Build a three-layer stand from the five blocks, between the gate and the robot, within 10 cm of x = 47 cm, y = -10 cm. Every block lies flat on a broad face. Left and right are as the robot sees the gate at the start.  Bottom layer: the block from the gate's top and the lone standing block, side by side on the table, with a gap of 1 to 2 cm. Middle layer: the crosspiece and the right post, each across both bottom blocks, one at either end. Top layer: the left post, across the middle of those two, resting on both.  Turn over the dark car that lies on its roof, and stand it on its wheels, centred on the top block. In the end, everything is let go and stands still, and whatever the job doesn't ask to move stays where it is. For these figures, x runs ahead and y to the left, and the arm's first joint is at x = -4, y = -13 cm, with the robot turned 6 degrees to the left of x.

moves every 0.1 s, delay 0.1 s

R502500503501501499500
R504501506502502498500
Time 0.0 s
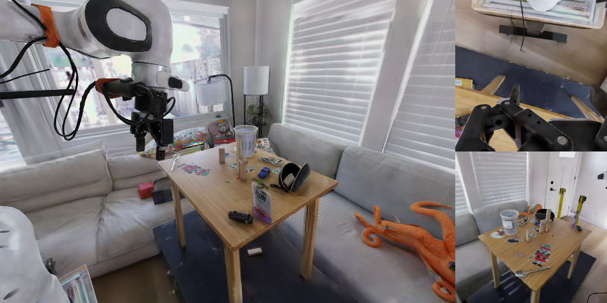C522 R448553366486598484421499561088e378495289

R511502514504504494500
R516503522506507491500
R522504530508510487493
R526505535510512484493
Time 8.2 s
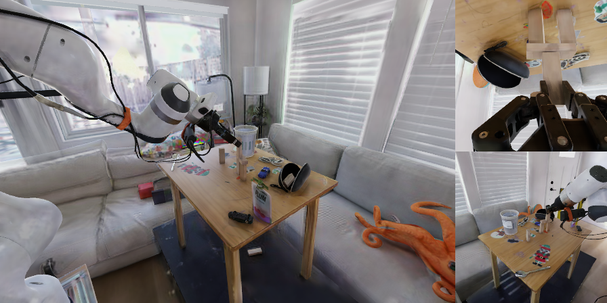C522 R508563421570569520474498597025e391491321

R482501480495501519490
R481508479494501523490
R481515479494501526490
R481518480494500527490
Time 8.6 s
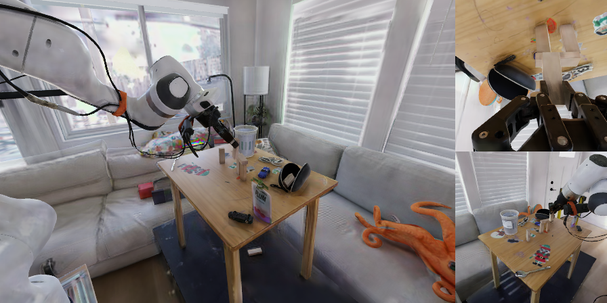C522 R505563415558580515478497597025e391490318

R481521483495499529490
R481522485495499530490
R481522487496499530490
R481521489496499530490
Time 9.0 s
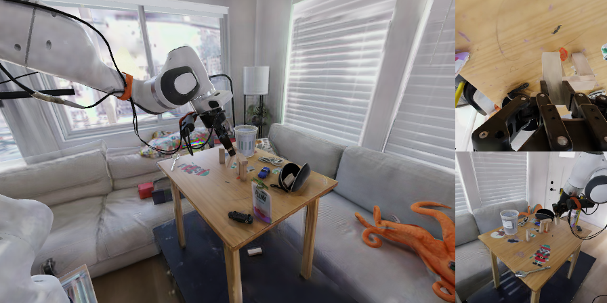C522 R502568407537592509482498598025e394490317

R480521490497499531490
R480520491497499531490
R480519491498498531490
R480518491498498531490
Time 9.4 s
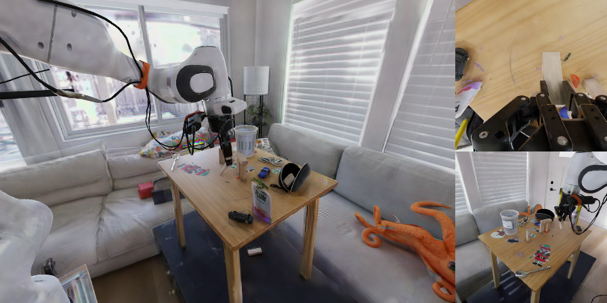C522 R499575401511599503486498599025e403491319

R480517491498499531490
R480516491499499531490
R481516491499499531490
R482515490499499531490
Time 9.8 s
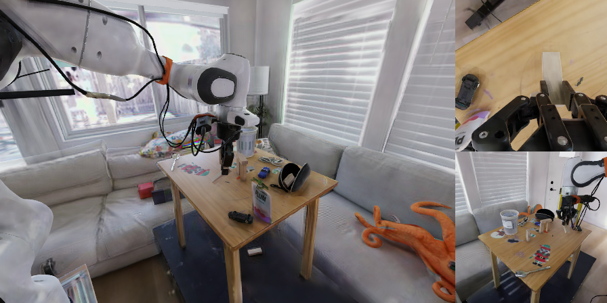C522 R495581396484599499489499599024e413492322

R482514490499500531490
R482513491500500531490
R483512491500500531490
R483512491500500531490
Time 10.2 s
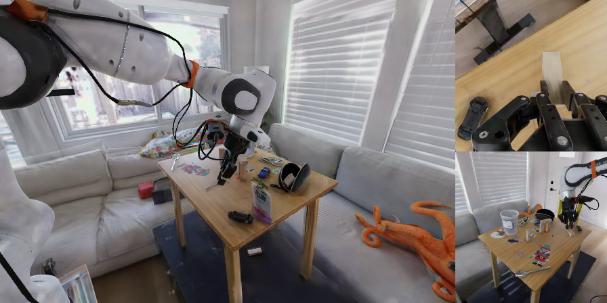C522 R491587390459591496492501600024e425496325

R484509493500500529490
R486507496501500526490
R488503500502500521490
R490499503503500516490
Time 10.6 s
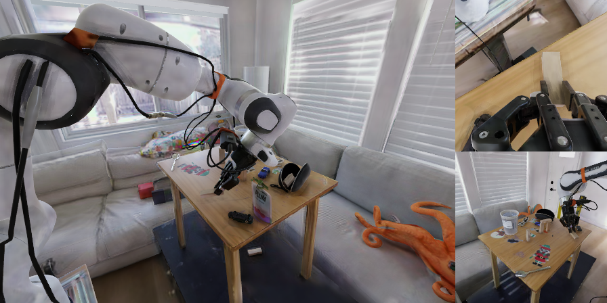C522 R488592385438578494494503600024e436502327

R491494505503499511490
R491491506503499507490
R491490507503499506490
R490490507503499505490
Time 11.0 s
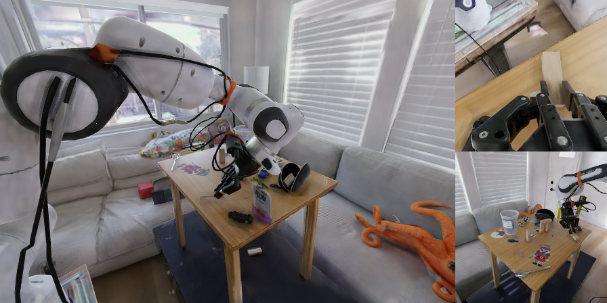C522 R488593384432573494494503600024e441505327

R490494506503499505490
R490499506503499505490
R492505505503499504490
R493509504503498503490
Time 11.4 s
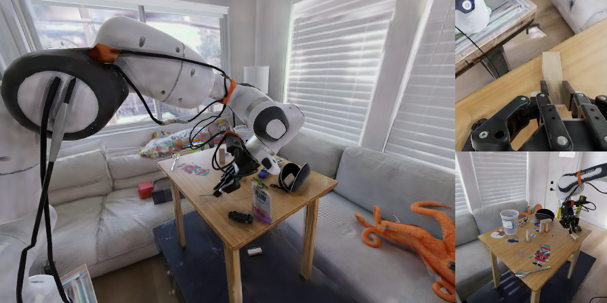C522 R487593385431572495494502600024e441505327

R493511504503499503490
R494512504502499502490
R494511504
R494511505
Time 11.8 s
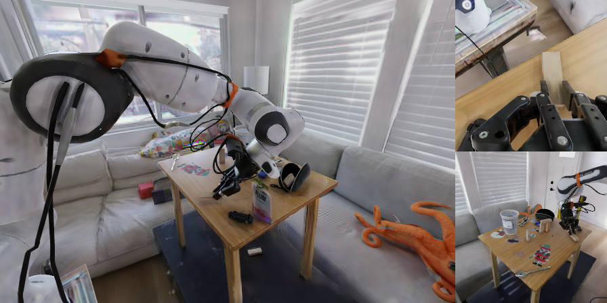C522 R487595385430571494494502600024e443506328

R494512504
R494511504
R494508504
R494505504
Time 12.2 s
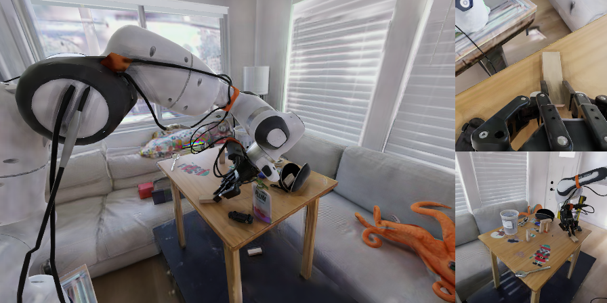C522 R487598385429571494494502600024e443506328

R495504504
R495503504
R495503504
R495503503
R495503503
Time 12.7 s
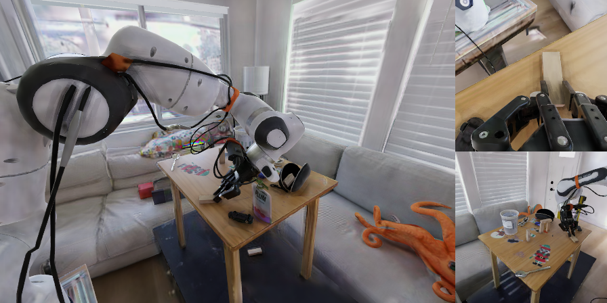C522 R487598385429571494493501600024e443506328

R495503503
R495503503
R495502503502500501519
R495500503502500501519
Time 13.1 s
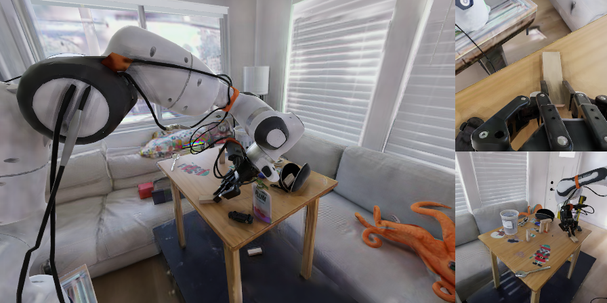C522 R487598385429571494493501600024e443506329

R495501503501500501519
R496500501501500500511
R498496501
R499492500
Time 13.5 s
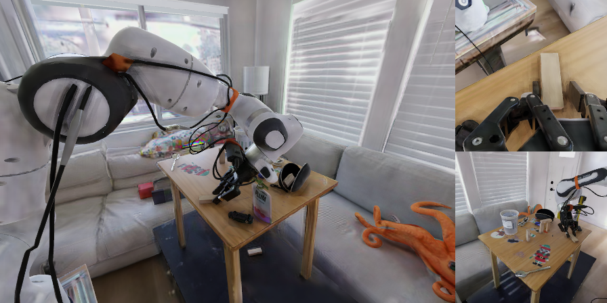C522 R486599386429570495493500600043e443506329

R499484500
R499477500
R500469506503497498500
R500463510504495497500
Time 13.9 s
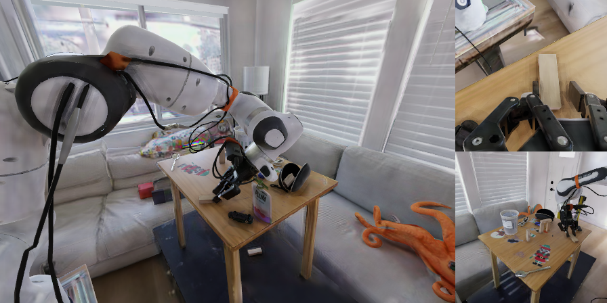C522 R486597386430571496493499600043e442506329

R501462520508490494500
R501464528511487492500
R502468535513484491500
R503472538514483490500
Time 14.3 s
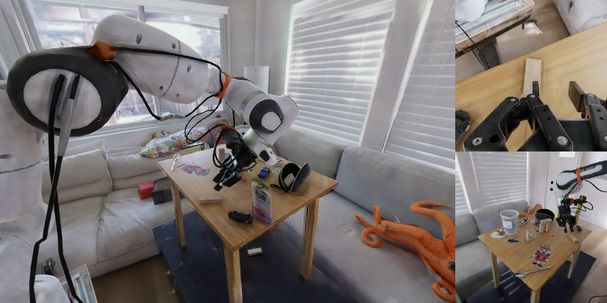C522 R487589393435576496483491598043e440504329

R506475539515482489506
R508477539516482488506
R509478538516482487507
R510478537515482487500
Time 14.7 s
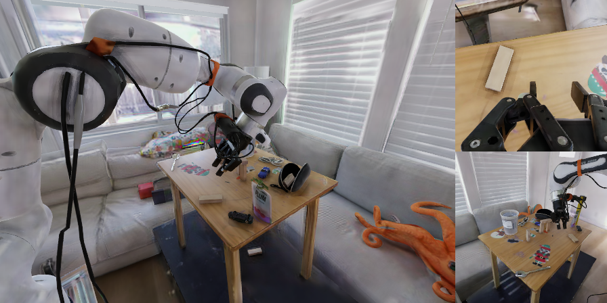C522 R487582406443582499465477591050e437503332

R510477536515482486508
R511477536515481486506
R511477536515481486500
R511478536514481486500
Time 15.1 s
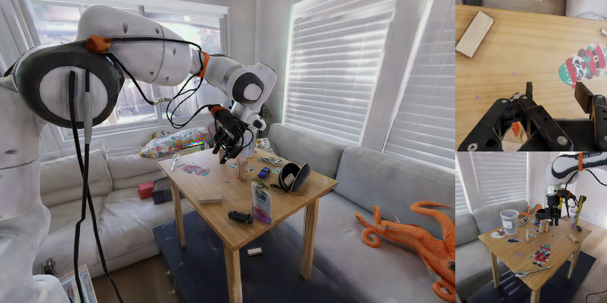C522 R489576419453588506447467578058e435503333

R511479534514481485500
R511481533514481485500
R510485528515482485500
R509489523515482486500
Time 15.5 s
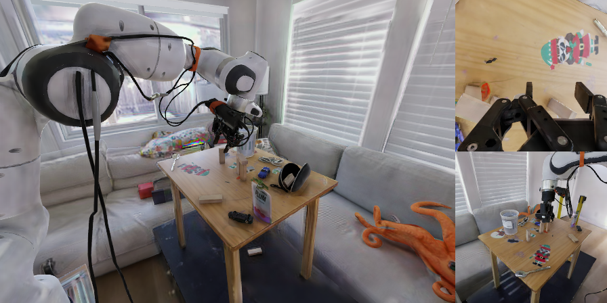C522 R490571432463592514430463561058e434503335

R508495515514482486500
R504501509514482486500
R501504505515482486500
R499504503516482487500
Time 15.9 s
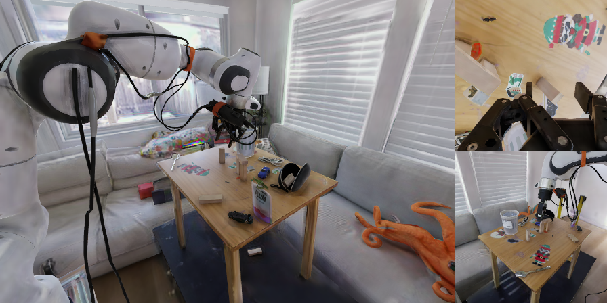C522 R493570439473593523416465541058e432501334

R497504501516482487500
R498504500516482487500
R497504500516482487500
R497504501516482487500
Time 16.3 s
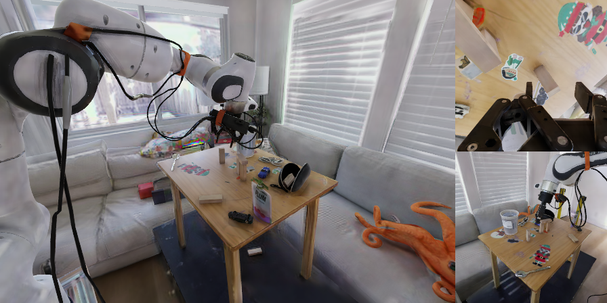C522 R494572443479591535406472519058e427499332

R497504502516482487500
R497504502515483487500
R496502499511488491500
R496501499510489491500
